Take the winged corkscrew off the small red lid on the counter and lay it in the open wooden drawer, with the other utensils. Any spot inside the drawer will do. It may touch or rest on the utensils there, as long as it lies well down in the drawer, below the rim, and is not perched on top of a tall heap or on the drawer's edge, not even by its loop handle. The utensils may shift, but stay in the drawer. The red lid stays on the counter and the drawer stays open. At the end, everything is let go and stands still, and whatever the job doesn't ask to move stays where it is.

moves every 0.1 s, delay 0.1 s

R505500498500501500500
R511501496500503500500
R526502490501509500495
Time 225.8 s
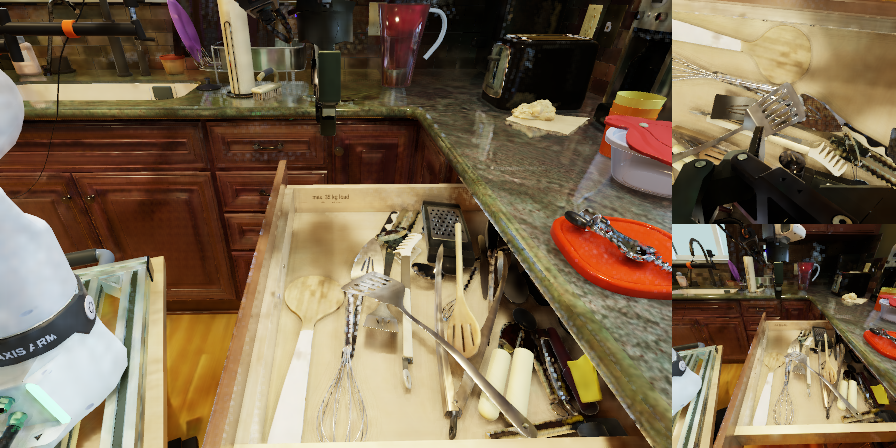C532 R493540380499599489490511599089e399437324

R542503485501515500495
R564504478502523499494
R580505474502528499500
R592506470502532499500
R597507469502534500500
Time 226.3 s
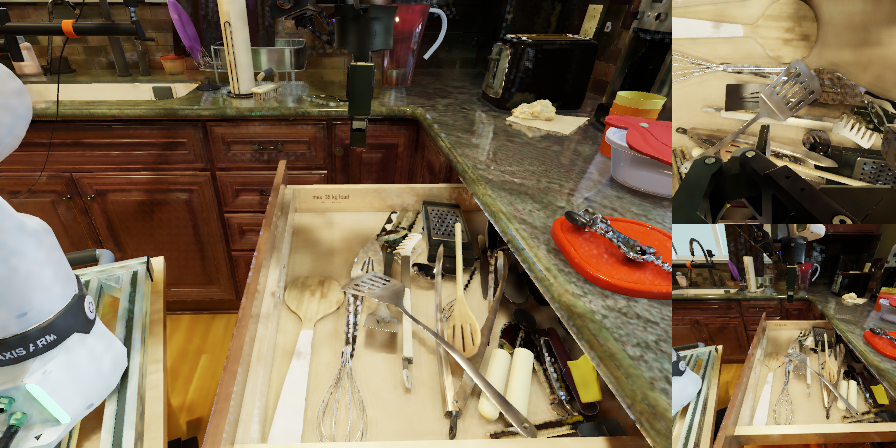C532 R508541373498600493512508599081e408436326

R600508470501535500495
R601509471501536500495
R601509472501536499494
R601509471501536499500
R601508470500536499500
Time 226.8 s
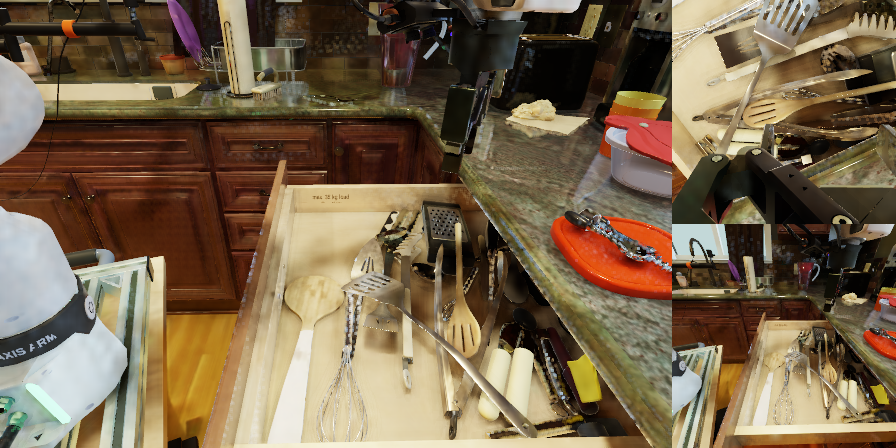C532 R541544361497600498554503584075e433440329

R601507469500536499500
R594506470499534500500
R587505472499532500500
R574504477499526501500
R563503481499522501500
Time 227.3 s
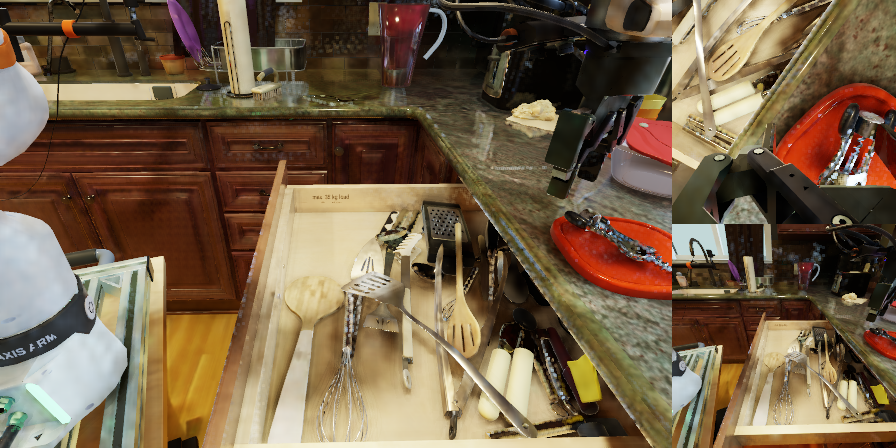C532 R573547350500600501583499555074e457451329

R547501487500516501500
R535499491500511501500
R521497495500507502500
R512495498500504502500
R506494499500503502500
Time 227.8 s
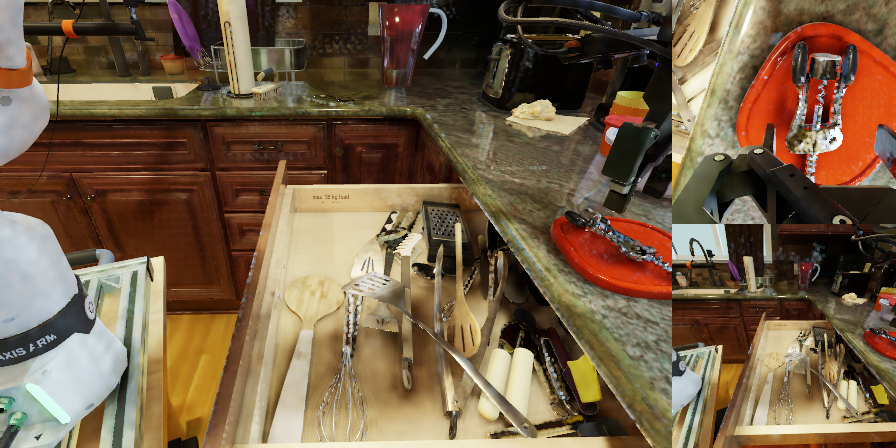C532 R587549345501600500591499542074e469461329

R503494499500502502500
R501495499500502502500
R501496499500502502500
R501497499
R501499499
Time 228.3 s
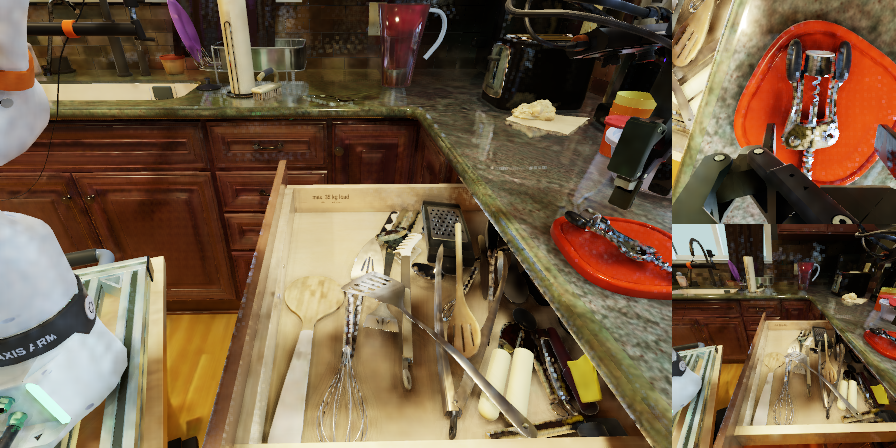C532 R588548345500600500592500540074e470462329

hold
hold
hold
hold
hold
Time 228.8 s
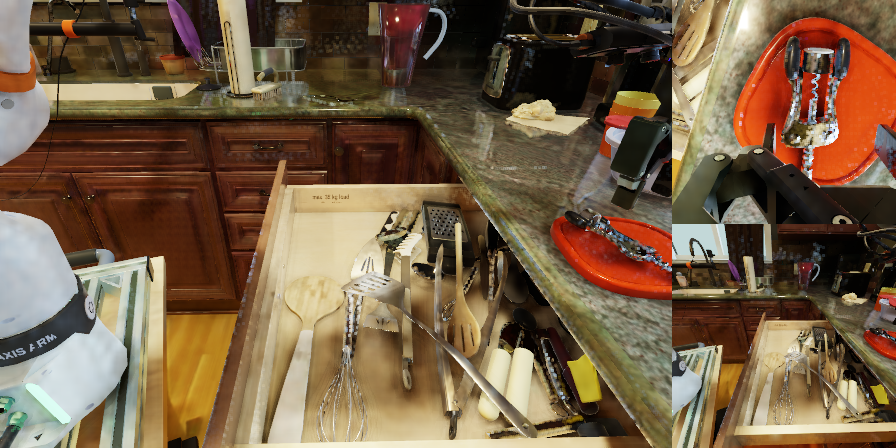C532 R589548345500600500592500539074e471463329

hold
R498503502
R497506504
R495518506
R493529508500501500500
R494535508
R496536507
R498530505
R499523503
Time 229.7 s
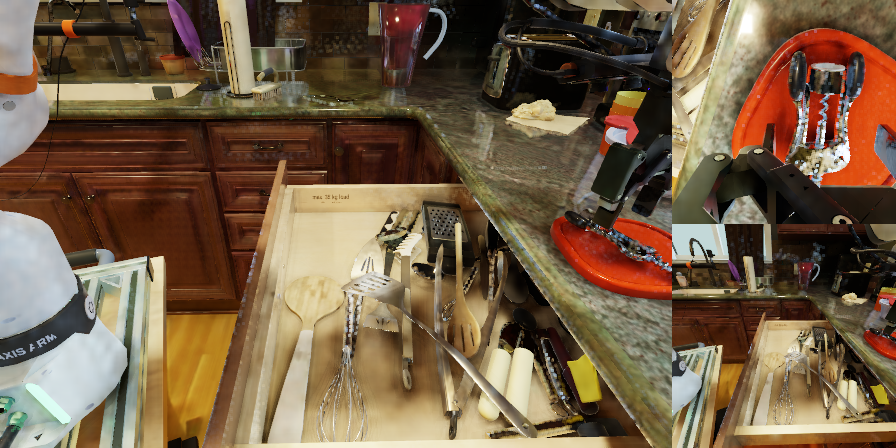C532 R587557346497600500592502539074e472465330

R499516502
R499512502
R499508502
R499506502
R500504502
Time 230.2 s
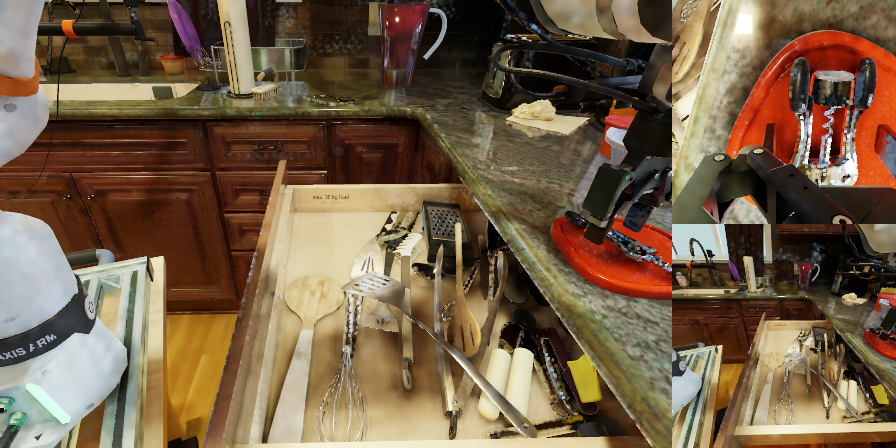C532 R587562347497600500592503538074e473466330

R500503502
R499503502
R497501501
R497499500500500499460
R497497499500500500460
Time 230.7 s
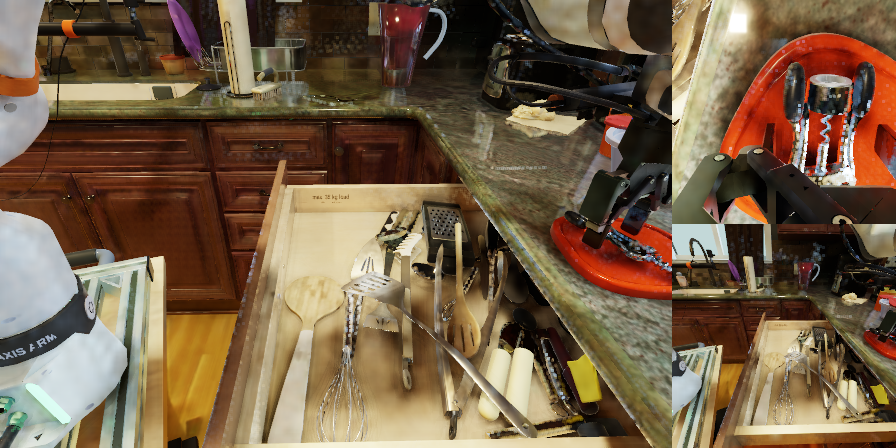C532 R587564347499600501592500539072e473466330

R497495498500500500460
R498496498500500500460
R499498499500500500460
R499500499500500500460
R501495500500500500460
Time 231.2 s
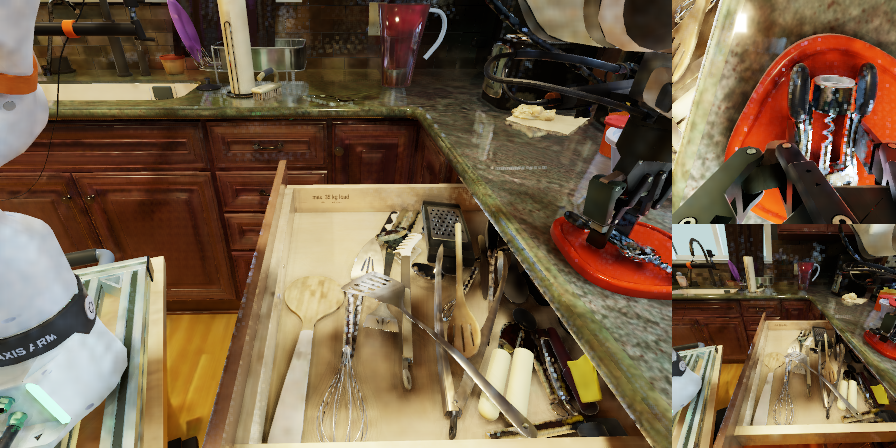C532 R586564347500600500592500538045e472465330

R501491500500500500460
R501480500
R501470500
R500464500
R499461500
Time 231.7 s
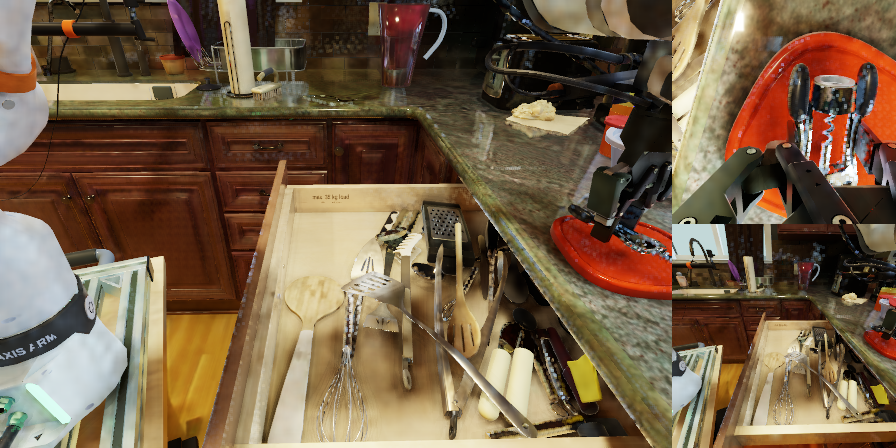C532 R587560347501600500592499538045e471463330

R500468501
R501476501
R502486501
R502493501
R502496501
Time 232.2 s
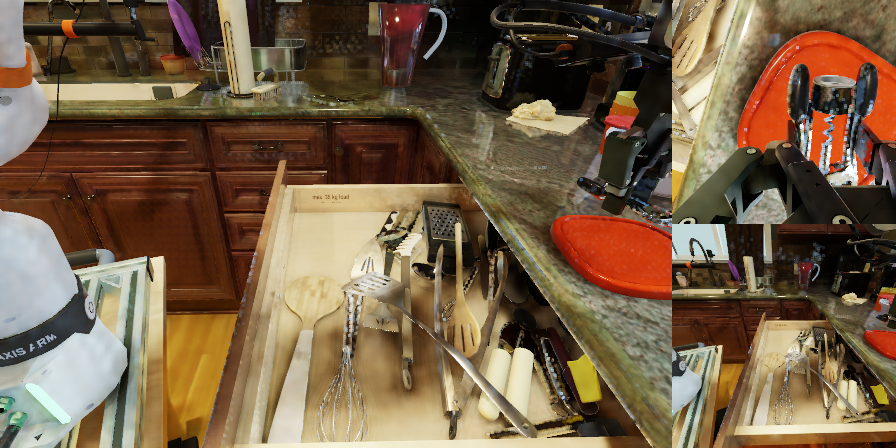C532 R586550347501600500592498538045e468460330

R502497501
R503497501
R503497501
R504497502
R505498502
R505501502
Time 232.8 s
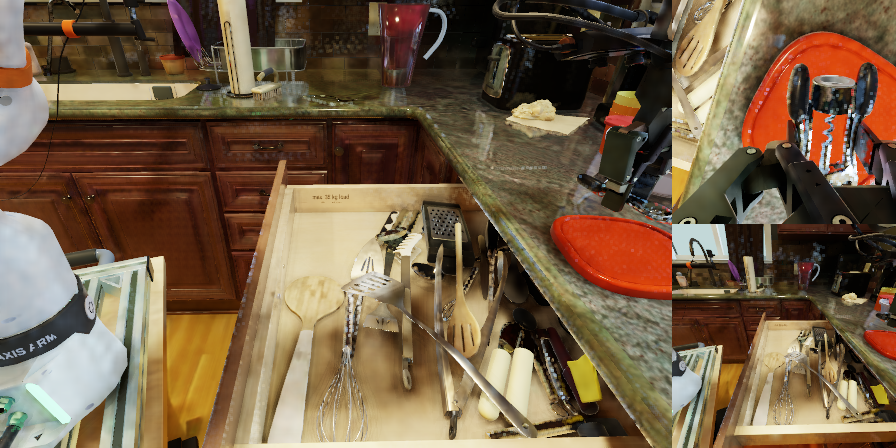C532 R586549347500600500592500538045e469461330

R504502501
R503503501
hold
hold
hold
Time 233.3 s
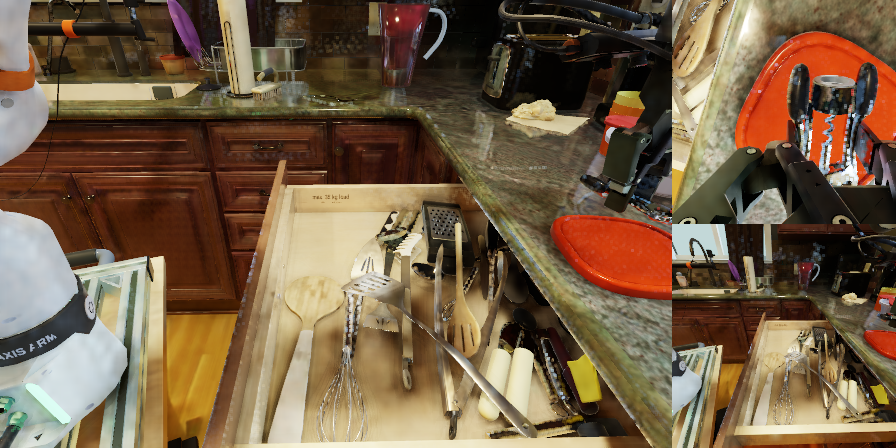C532 R587550347499600500592500538045e470462330

R498498499
R498498499
R498499499
R498499499
R498499499
R498499499
R498499500
R498499500
R498499500
R498499500
R498499500
R498499500
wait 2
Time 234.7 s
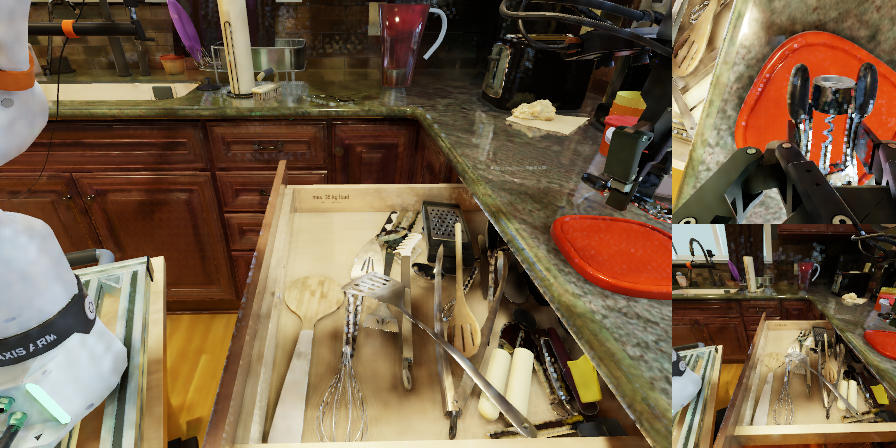C532 R587549347500600500592500538045e470462330

R498501500
R498501500
hold
hold
hold
hold
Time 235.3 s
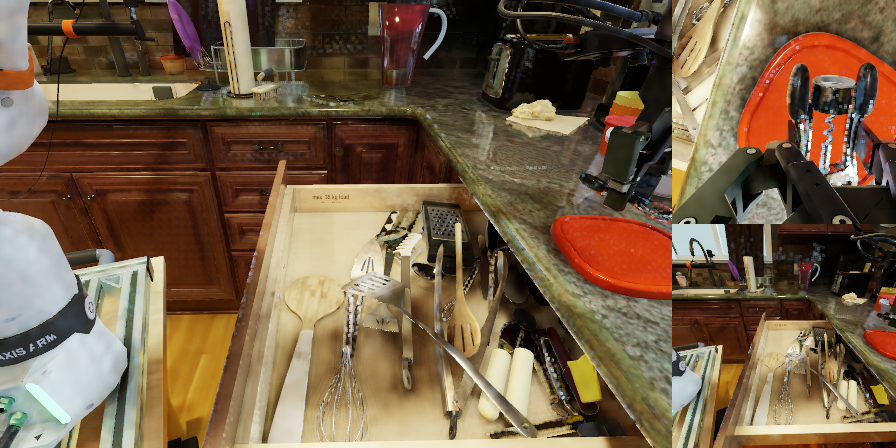C532 R586549347499600500592501538045e470462330

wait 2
R497501503
R493501507
R480501516500502499490
R469500525500504499490
R452499537500508499490
R439498546500511498490
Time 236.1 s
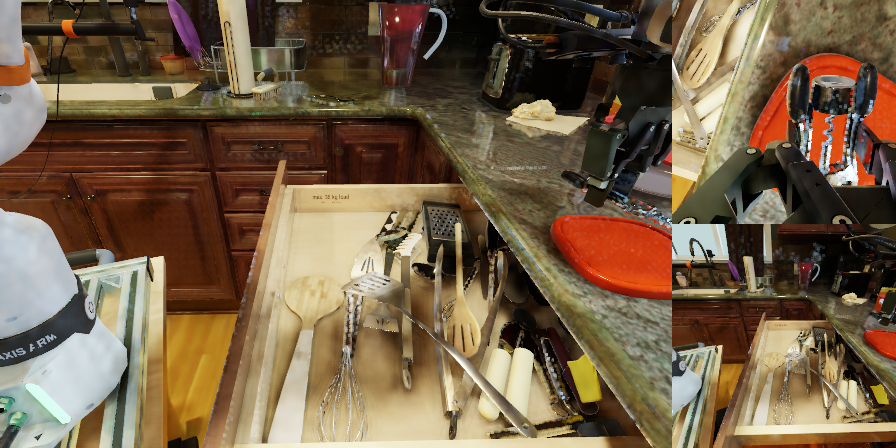C532 R581550352498600500592502538045e466458331

R428498552500512498490
R422498554500513498490
R419498553500514498490
R420498552499514497490
R421498551499514497490
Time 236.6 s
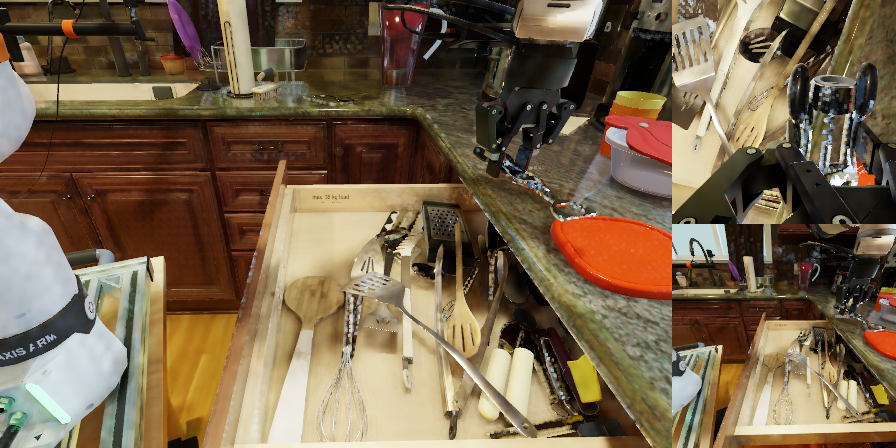C532 R556550372497600500596503527045e450447334

R423498551500514497490
R425498550500514497490
R426497550500514497490
R428501551500514497490
R429505553500514496490
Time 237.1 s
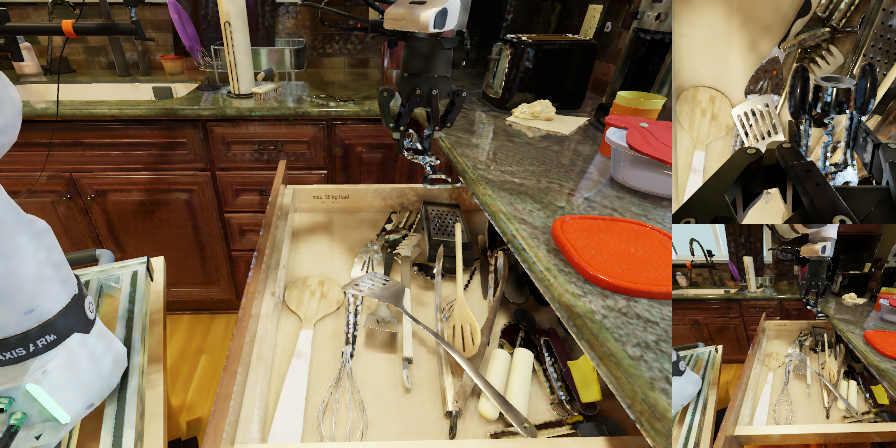C532 R526550392497600499599503513045e433440335

R435520550501512496490
R440532548501510497490
R453552539501508497490
R465566532501506498490
R481580523501504498490
